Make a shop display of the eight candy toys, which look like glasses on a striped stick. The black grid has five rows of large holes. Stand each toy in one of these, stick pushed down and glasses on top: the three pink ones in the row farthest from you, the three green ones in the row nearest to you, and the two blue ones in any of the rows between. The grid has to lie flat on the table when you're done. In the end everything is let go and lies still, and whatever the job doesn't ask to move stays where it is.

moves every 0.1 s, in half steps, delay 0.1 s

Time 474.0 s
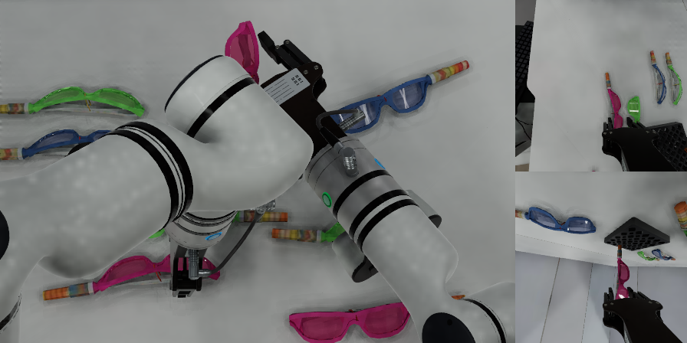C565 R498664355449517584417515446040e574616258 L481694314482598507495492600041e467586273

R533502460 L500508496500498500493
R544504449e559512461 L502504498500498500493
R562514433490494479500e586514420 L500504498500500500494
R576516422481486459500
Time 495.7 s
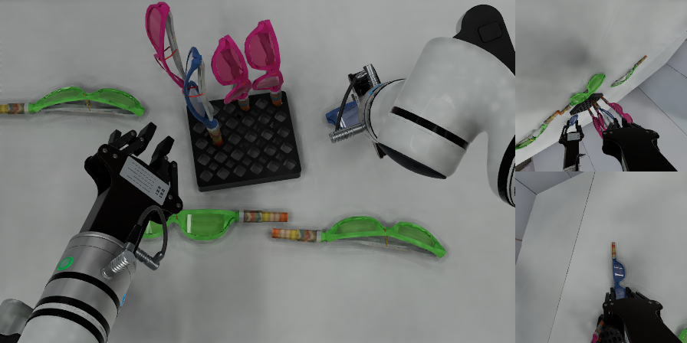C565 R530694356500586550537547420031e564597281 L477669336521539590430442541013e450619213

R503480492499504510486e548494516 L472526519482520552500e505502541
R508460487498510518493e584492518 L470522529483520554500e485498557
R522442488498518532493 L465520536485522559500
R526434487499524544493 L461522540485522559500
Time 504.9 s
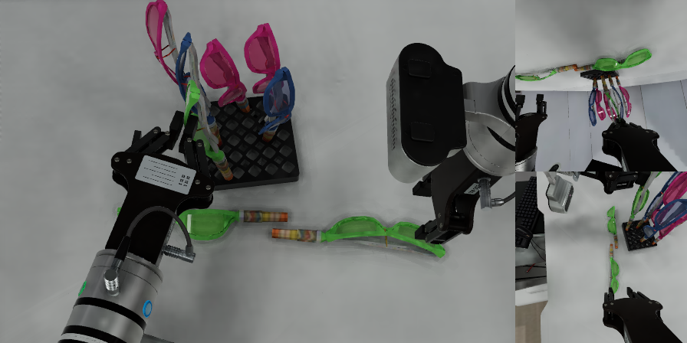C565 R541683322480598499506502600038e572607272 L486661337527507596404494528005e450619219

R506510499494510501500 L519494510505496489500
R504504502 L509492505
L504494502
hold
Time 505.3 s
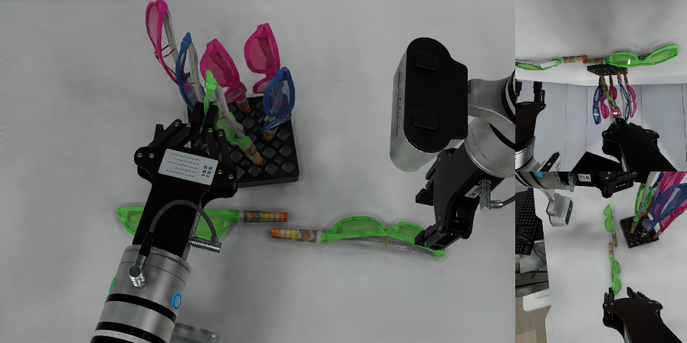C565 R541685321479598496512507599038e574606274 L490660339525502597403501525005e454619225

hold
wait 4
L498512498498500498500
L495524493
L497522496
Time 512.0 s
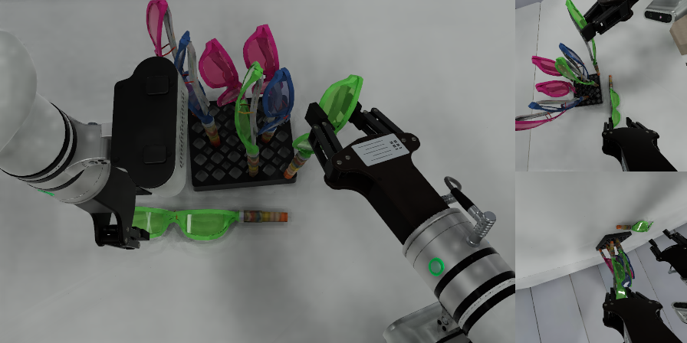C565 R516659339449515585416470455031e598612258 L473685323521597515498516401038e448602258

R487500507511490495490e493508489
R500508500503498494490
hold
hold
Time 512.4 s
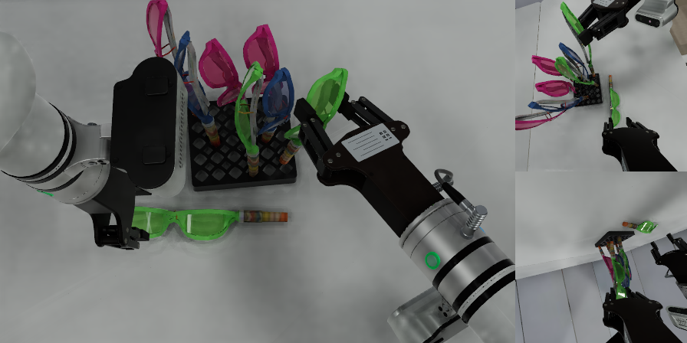C565 R514658340445511583418476448031e597613258 L473685323521597515498516401038e448603258

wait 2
R500510498498500500490
R498518496498500502490
R498516496
R496508498e492510485
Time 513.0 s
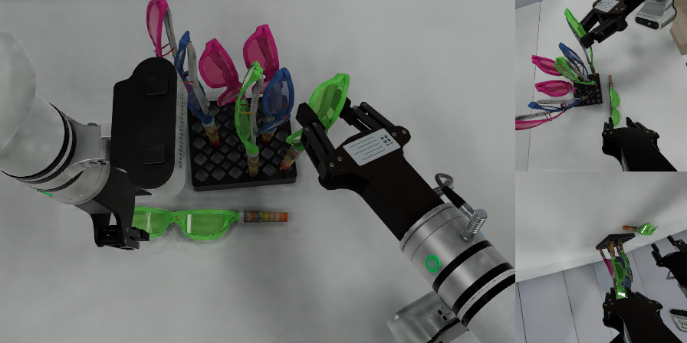C565 R515661340445512583418475449031e596613258 L473685323521597515498516401038e448603258

R500504498e498508484
R504508497
R506506499
R506504499
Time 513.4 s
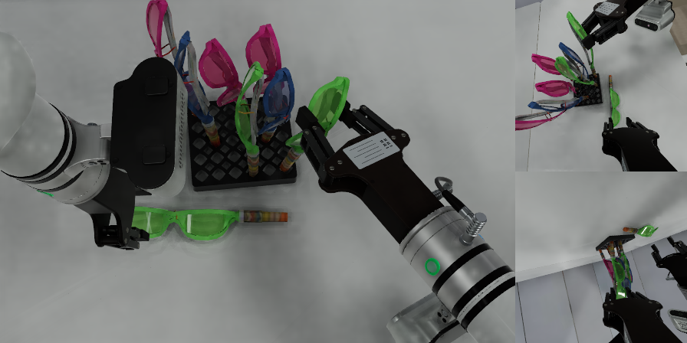C565 R515662339445511583418475449031e595614256 L473685323521597515498516401038e448603258

R506504499
R504504500
R500506500
R498506500500500496490
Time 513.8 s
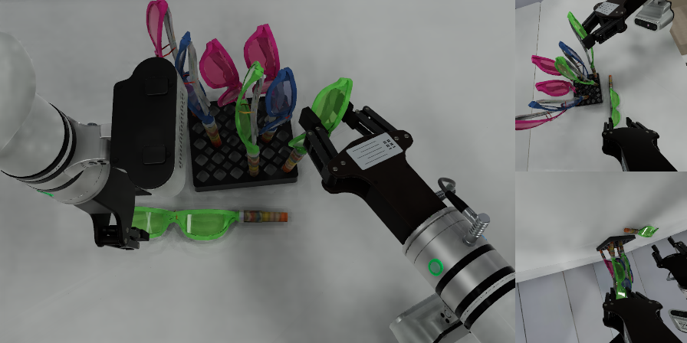C565 R516662340445511583418475449031e595614256 L473685323521597515498516401038e448603258

R480504498502500482490e498508484
R466506498502500470490
R463510492499500472490
R464510494499500476490
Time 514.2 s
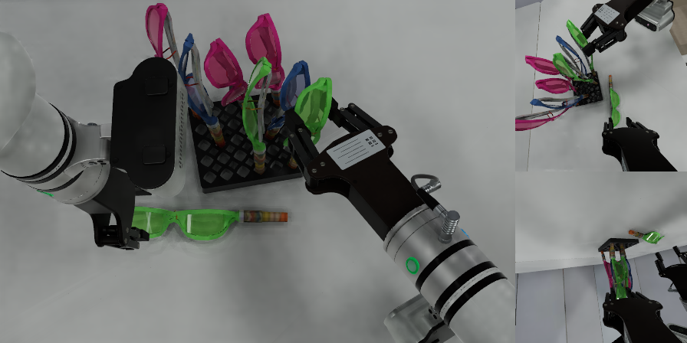C565 R511663340447518583415491448031e594616253 L473685323521597515498516401038e448603258

R478508495497500490490
R491506495
R498504498
hold
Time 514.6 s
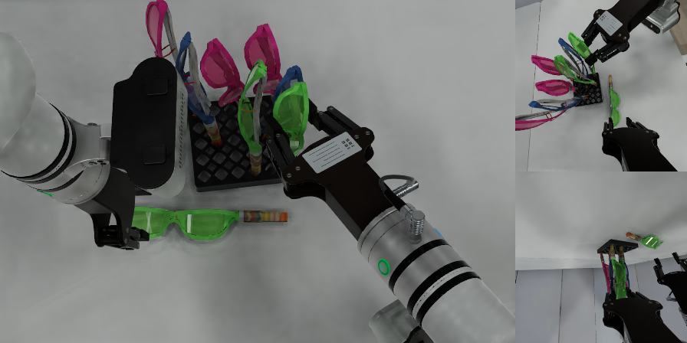C565 R508664339449522583414496448031e592617251 L473685323521597515498516401038e448603258

hold
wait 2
R500502500500500498514 L504524502
R500502500500500500509 L509546507
R502502498500500500506 L514548504
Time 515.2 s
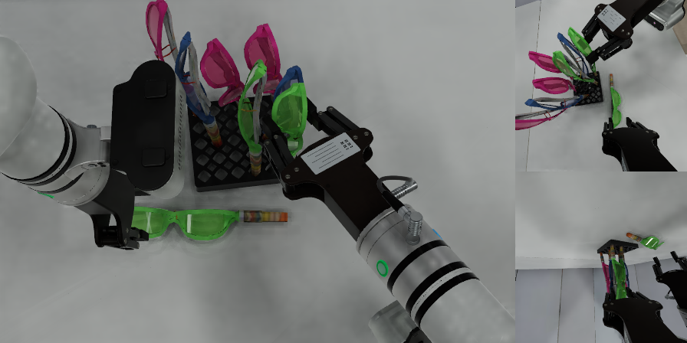C565 R508664339449522583414497448035e592617251 L472688324521597515499516401038e448602259

R502498496 L517536506
R510496487 L513522506
R517498476 L512510503
R529500461e532496482 L508504503498500500494
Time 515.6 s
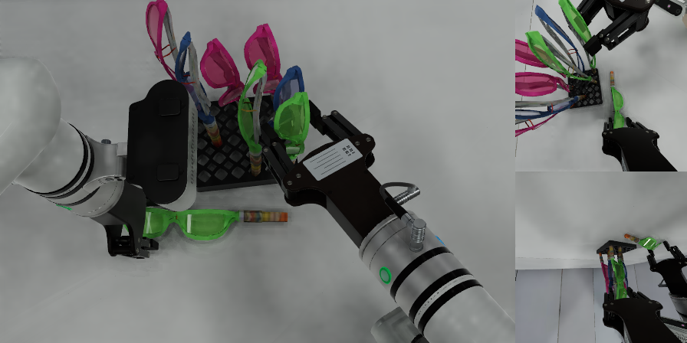C565 R508664337449522583415497448038e593617249 L474695324521597515499516401038e451601261

R538498452e542494473 L506504499498500500494e497492508
R555492448 L506500503e492496503
R561486441 L500500502
R552490452 L498502500500500500493
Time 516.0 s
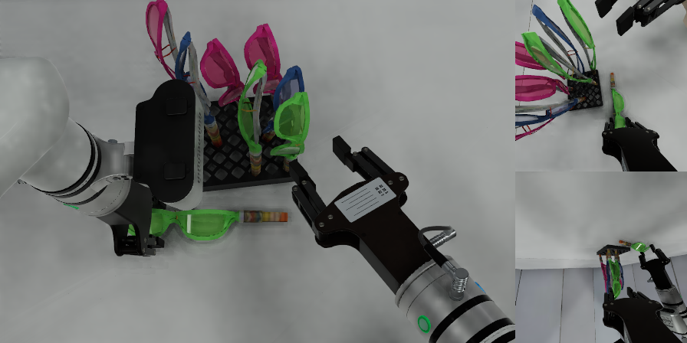C565 R515662326448522583415497448038e601616243 L475695325521597515499515401033e451600262

R542494469 L500502500500500500493
R522494486e516496470 L500502500500500500486
R508500497e503502474 L500502500500500500493
L500484502507506505486
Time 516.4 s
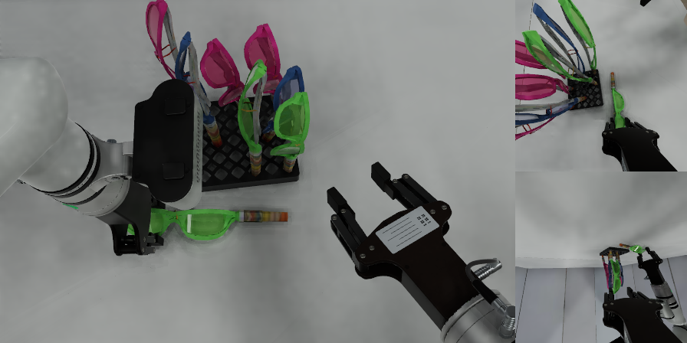C565 R522661320449522583415498448038e608614237 L475695325521597515499515401030e451600261

L500466504515512510493
L502460500526522517493
L498460498535528524493e457538434
L500460498539530527490e455528438
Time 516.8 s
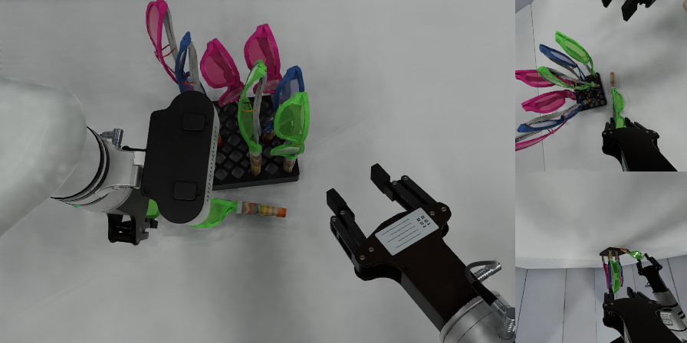C565 R522661320449522583415497448038e607614236 L475688327514595528484530406030e447606254

L491458505539530527490
L493458511541528527490
L497458512541528525490
Re497502488 L497460512539528527490e467506454
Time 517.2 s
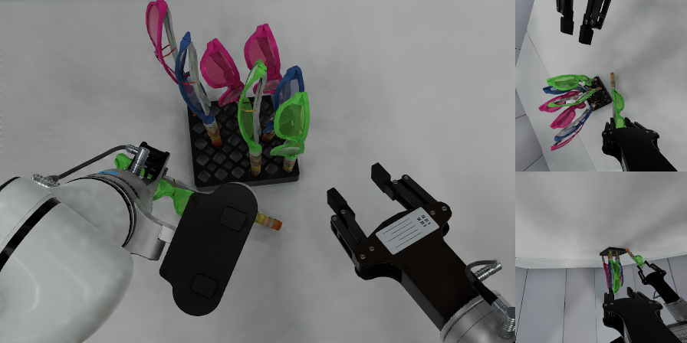C565 R522661320449522583414497448038e607614235 L476678328505584554457550425030e440611242

Re498502486 L494462513539528527490e467502458
L494462515541530527490
L494464513541530527490
L497468512541530527490
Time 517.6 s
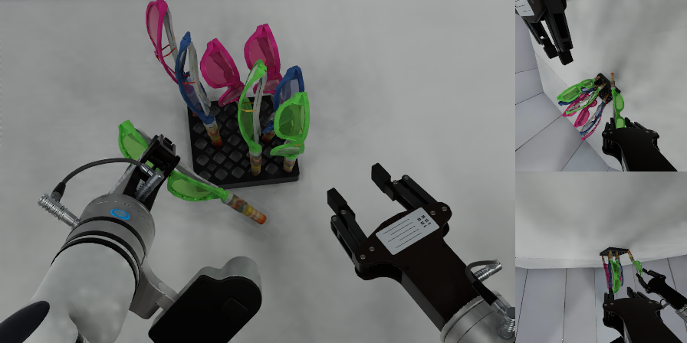C565 R522661320449522583414497448038e607614234 L476670332505565575432558454030e435612232

L498468514541530527490
L497476510539530529490
L499478510539530529490
L501484508539530527490
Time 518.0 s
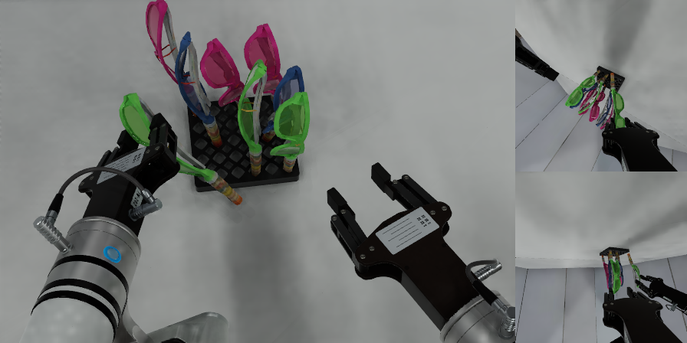C565 R522661320449522583414497448038e607614234 L476663335513541590415551489029e433613221

L507490505539530529490
L512504499536532533490e439468569
L511490505544538537490e434460597
L507470513543534531490e462470580
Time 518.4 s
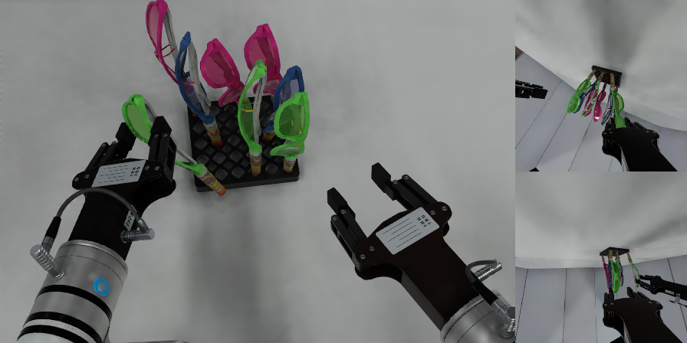C565 R522661320449522583414497448038e607614234 L476663336522524595409539512029e434614219

L507476513527522523490
L507490507511508507490
L503496504
L506496501
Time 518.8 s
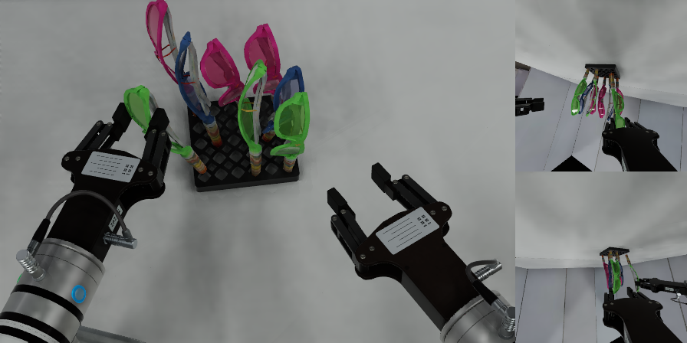C565 R522661320449522583414497448038e607614234 L476660337532512594407524529029e430610229

L506496501
L504498500
hold
hold
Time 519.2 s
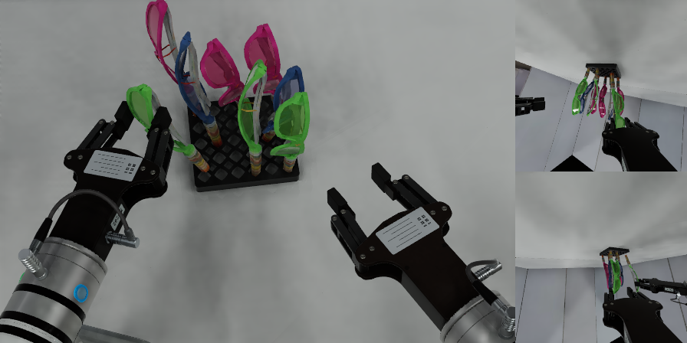C565 R522661320449522583414497448038e607614234 L476660337532511594407524529029e430610229

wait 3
L502508496
L503516490
L503516492
L500512498
L496506500
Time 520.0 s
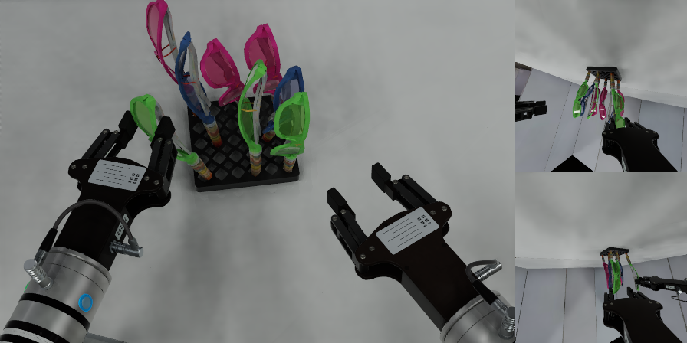C565 R522661320449522583414497448038e607614234 L477662336532511594407524529029e431611230

L496504500
L494504499
L492504499
L492504499
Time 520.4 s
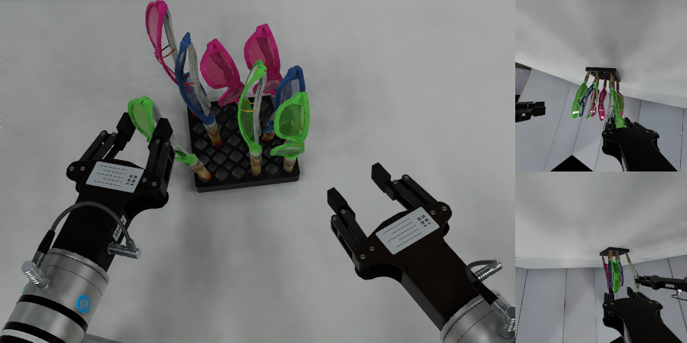C565 R522661320449522583414497448038e607614234 L476663336532511594407525529029e432611230

L492504499
L498504500
L502504500500500504490
L518502502498500518490
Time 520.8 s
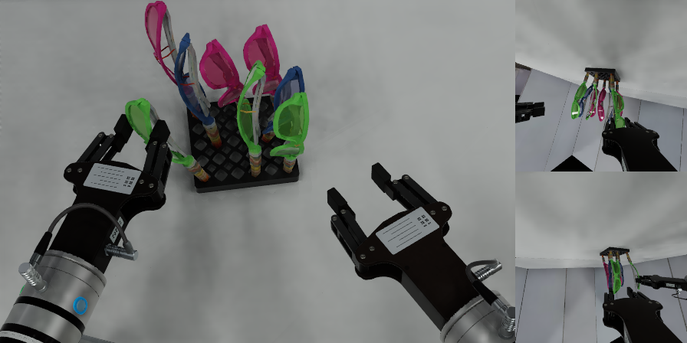C565 R522661320449522583414497448038e607614234 L476663336532511594407524529029e432611230

L532500504496498530490
L534504502493498527490
L534508500493498523490
L520508498495498509490
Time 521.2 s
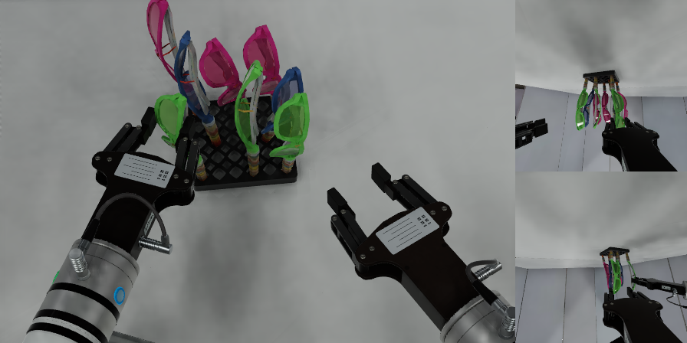C565 R522661320449522583414497448038e607614234 L482663337529519594404503529029e433613226

L506508497
L496506500e495496509
L496504500e493496509
L496502502
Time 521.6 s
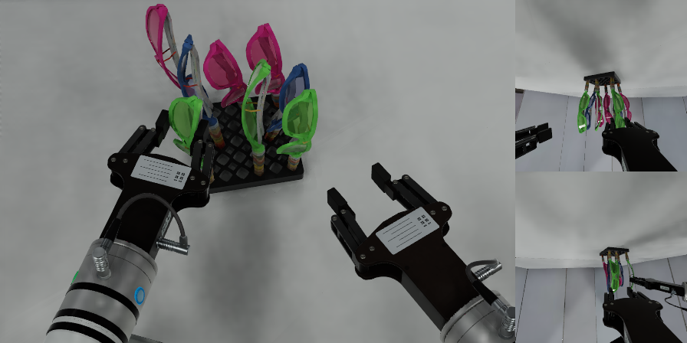C565 R522661320449522583414497448038e607614234 L485664337528521594404503528029e436614224

L496502500
L496502500
L496502500
L496502500
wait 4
L500500500500500500514
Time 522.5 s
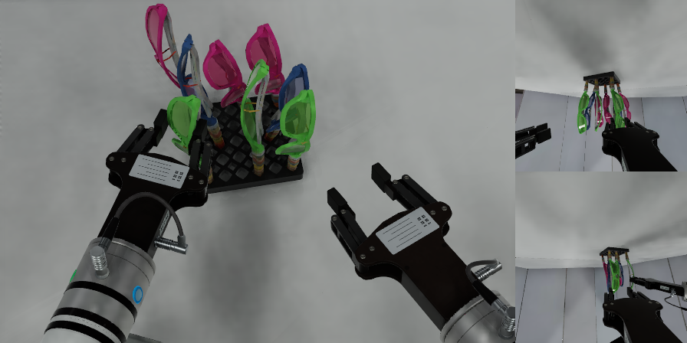C565 R522661320449522583414497448038e607614234 L484664337528521594404503528029e435614225

L500500500500500500509
L500500500500502500506
hold
hold
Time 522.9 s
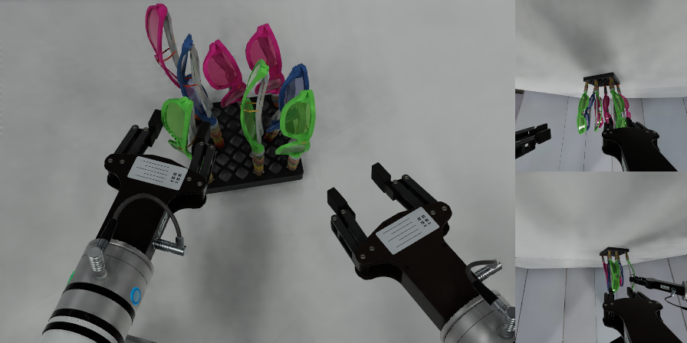C565 R522661320449522583414497448038e607614234 L484664337528522593404503528038e435614225

L504498500
L502498498
L500498496
L496498483
L491498471
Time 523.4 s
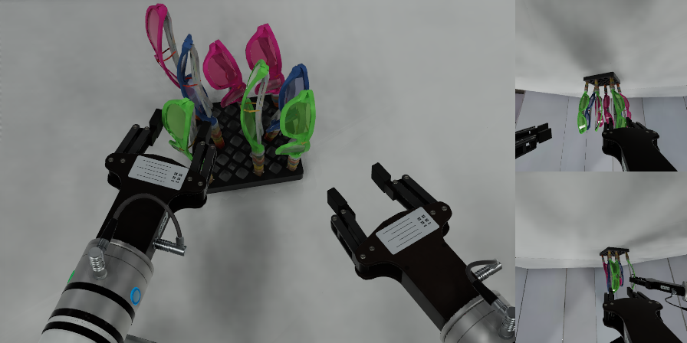C565 R522661320449522583414497448038e607614234 L484664336529521593404502529038e434613224

L481502453
L477500443
L464494431
L459486425
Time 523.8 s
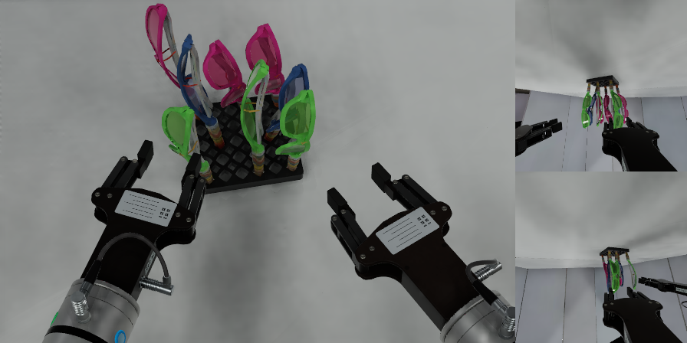C565 R522661320449522583414497448038e607614234 L481663327529521593404503529038e430612217

L461490437
L471494454
L485496478
L493500491
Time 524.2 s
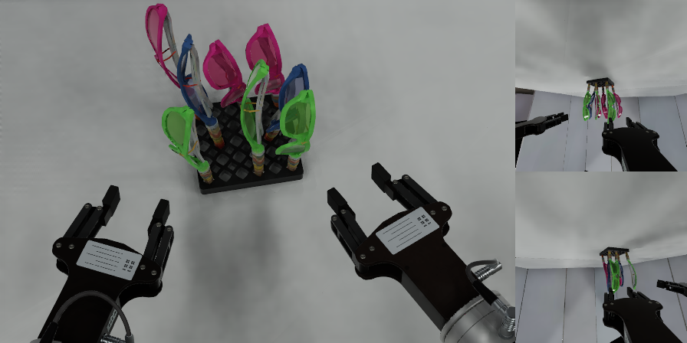C565 R522661320449522583414497448038e607614234 L476660316529521593404502529038e425608208

hold
hold
hold
hold
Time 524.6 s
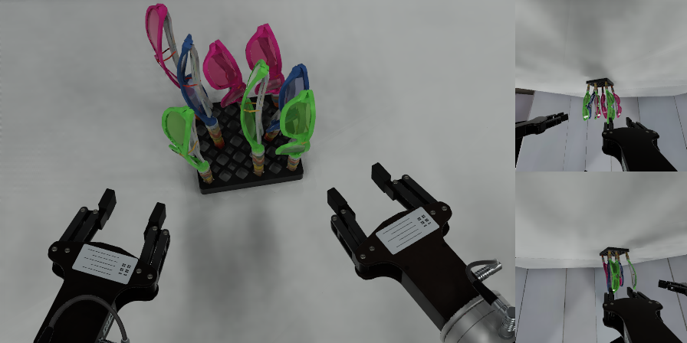C565 R522661320449522583414497448038e607614234 L475660315529522593404502529038e424607207

hold
hold
hold
hold
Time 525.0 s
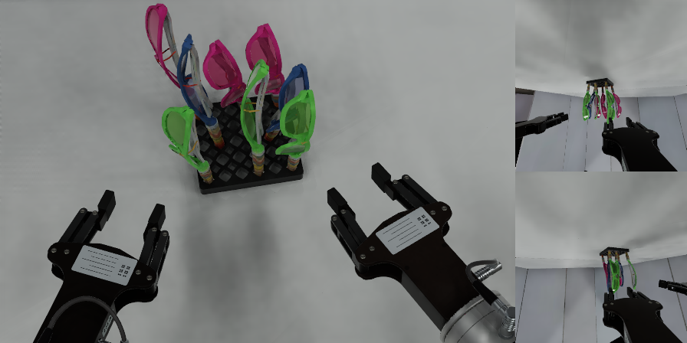C565 R522661320449522583414497448038e607614234 L475660315529522593404502529038e424607207

hold
hold
hold
hold
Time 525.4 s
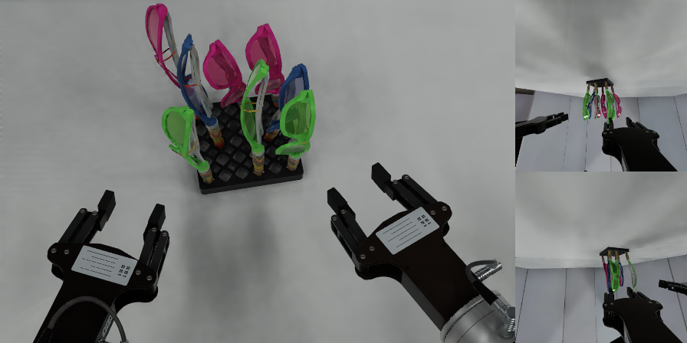C565 R522661320449522583414497448038e607614234 L475660315529522593404502529038e424607207

done
